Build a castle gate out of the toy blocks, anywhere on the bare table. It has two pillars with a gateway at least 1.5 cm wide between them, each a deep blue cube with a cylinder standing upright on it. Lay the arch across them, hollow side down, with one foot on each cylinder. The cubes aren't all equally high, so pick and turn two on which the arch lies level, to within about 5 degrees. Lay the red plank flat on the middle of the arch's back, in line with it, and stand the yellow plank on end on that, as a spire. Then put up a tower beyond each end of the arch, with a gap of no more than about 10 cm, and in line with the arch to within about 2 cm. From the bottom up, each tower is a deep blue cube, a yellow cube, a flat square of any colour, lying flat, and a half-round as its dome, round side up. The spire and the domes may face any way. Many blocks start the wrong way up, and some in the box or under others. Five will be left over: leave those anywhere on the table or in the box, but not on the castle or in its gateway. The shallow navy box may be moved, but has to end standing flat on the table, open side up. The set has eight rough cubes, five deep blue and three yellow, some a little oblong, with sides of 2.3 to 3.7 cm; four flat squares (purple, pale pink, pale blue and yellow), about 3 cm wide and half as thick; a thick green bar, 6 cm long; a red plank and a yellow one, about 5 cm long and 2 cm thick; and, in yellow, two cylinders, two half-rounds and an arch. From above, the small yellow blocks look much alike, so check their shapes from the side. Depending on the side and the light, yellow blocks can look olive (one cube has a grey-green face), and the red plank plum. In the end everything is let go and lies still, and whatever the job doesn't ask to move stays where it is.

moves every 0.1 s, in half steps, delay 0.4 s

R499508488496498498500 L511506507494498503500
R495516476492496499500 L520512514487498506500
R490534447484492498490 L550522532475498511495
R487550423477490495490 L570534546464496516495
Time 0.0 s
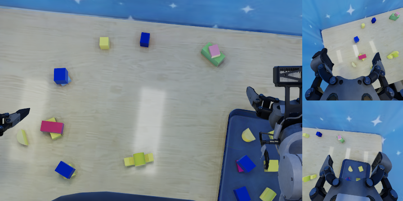C577 R565707306500558581600499501121e560702184 L418704302533559574591500459121e408691183

R482568399469486494472 L600542563458498517480e472516668
R478578384463482494477 L611546573454496518483e414468710
R480580378461482493464 L614550575460496517473
R481580375461482493476e540464431 L601554573468498520482
R477580376461482493465e545458436 L607556574479496513473e532452651
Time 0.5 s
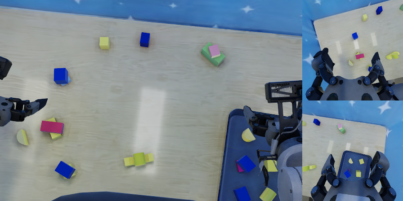C577 R562715294496569573600498507109e561700177 L427712309523577559594499465114e405693200

R479582374461480491476 L602554577491494509482e573474610
R479572388465482494486 L609554574506492501473
R480564402469486496500 L611554573516492496482
R488544433479490496500e536474484 L611560569527492493480
R491530455486494498500e541478493 L609560570535490492489
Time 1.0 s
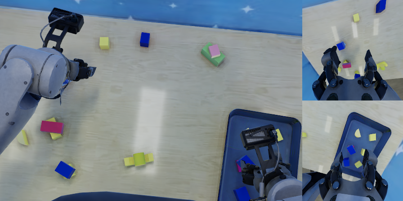C577 R557735264492589545597497524056e568693161 L454726327511593536596500472074e400684243

R500514480494496497500 L597558553535492492493
R499506492 L586552544534494494500
L556538530524494497500
Re531488508 L536526514514496498500
Re531488508 L515510508508498499500
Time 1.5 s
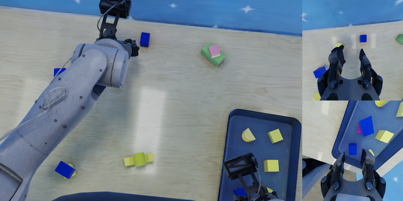C577 R554746247491596526595500532048e574687154 L481739347511581558598500480043e423687250

L504504502
hold
hold
hold
hold
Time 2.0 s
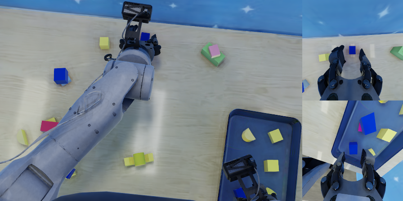C577 R554746246492596525594499533048e578685155 L492745353511570571599501484042e435688248

hold
hold
hold
hold
L500514504
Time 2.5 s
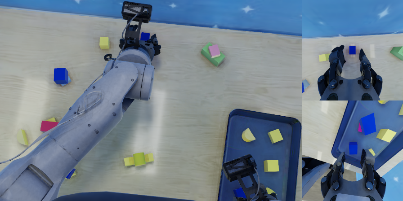C577 R554746246492596525594499533048e578685155 L492745353511570571599501484042e435688248

L501528508
L503534510
L503530510
L503522510
L503518508
L505508505498502498488
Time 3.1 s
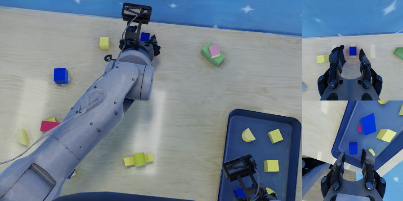C577 R554746246492596525594499533048e578685155 L492749354511570571599501484042e436687248

L502504502498502500488
L500500502500500500470
L500500502500500500476
L494492487500500500484
L487484473500500500484
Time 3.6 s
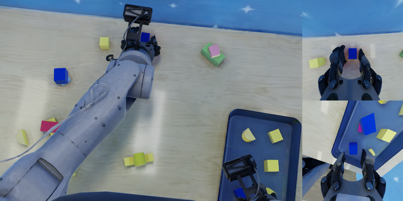C577 R554746246492596525594500533048e578685155 L492754356511570570599501483035e439686250

L466476438500500500484
L451468409
L445482394500500500490
L447494393
L462504418e451520427
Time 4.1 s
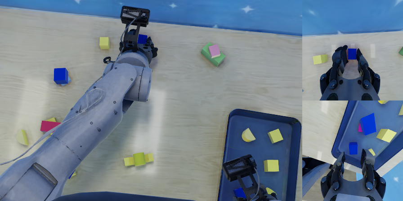C577 R554746246492596525594500533048e578685155 L490751352511570570599501484025e435688246

L476504446500500500490e476512446
L489502477
L495500493
hold
hold
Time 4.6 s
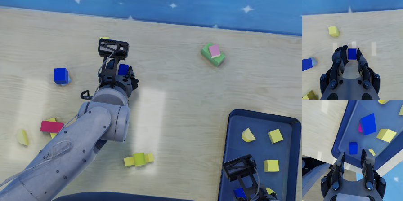C577 R554746246492596525594500533048e578685155 L478748330510570571599501485025e417696229

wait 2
L502510500
L502520500500498498490
L502526498
L502524498
L502518498
L502514498
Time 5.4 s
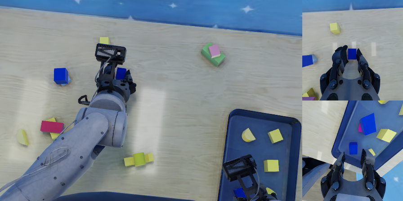C577 R554746246492596525594500533048e578685155 L477749329510570571599501485025e416696226

L502510498
L502506498
L502504500498500500515
L502504500500500500515
L502502500500500500512
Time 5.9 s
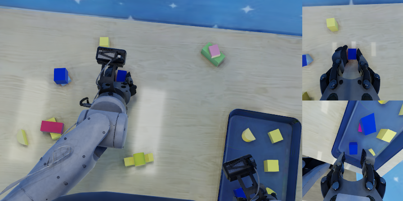C577 R554746246492596525594500533048e578685155 L477753328510570571599500486025e418697225

hold
hold
hold
R500514502 L497478488500502500500
R500526504498498500500 L493456479500506500500
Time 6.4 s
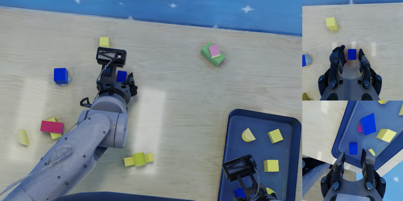C577 R554746246492596525594500533048e578685155 L477754329510570571599500486038e417697225

R500532504 L483414458502514500500
R499530506e518498512 L472388437502520500500
R496524502e521494510 L467396425502526500505
R502520500 L463418422502528500505
R500512502500498500488 L458446420502528502507e411460442
R500508502500500500488 L458460420502530502505e416452437
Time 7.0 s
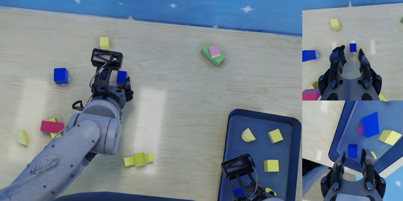C577 R554751247491596525594500533048e579686157 L475742322514571569598500480038e409695222

R500502500500500500467 L456478421500530500506
R500500500500500500473e517492504 L455484423500528500500
R498486500500500500483e523488505 L460506430500524502500
R500472500502498500483 L467522439500522502500
R486448520510502503483 L477526456498516502500
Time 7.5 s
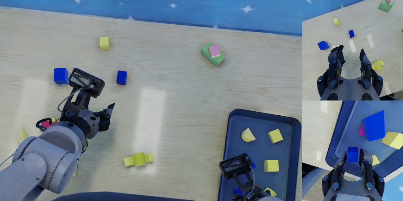C577 R554755248491597525594500534034e581685158 L467726302532570564589500455047e386685211

R477434531517506506490 L483520472500508502500
R453438560531510510490 L493510489
R435450580542516513490e472518499 L495506495
R416468590542518515490e451534512
R411478599542516513490
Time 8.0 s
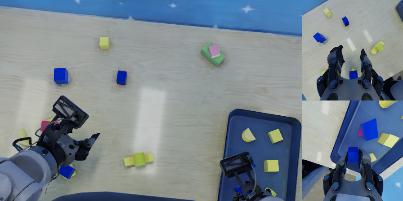C577 R552748250490595529594500533029e583685159 L459729287544570556579500439049e372671202

R405492602533518510490
R405500602525518509490
R404500606513518507490
R408500608500518504490
R402502612488518503490
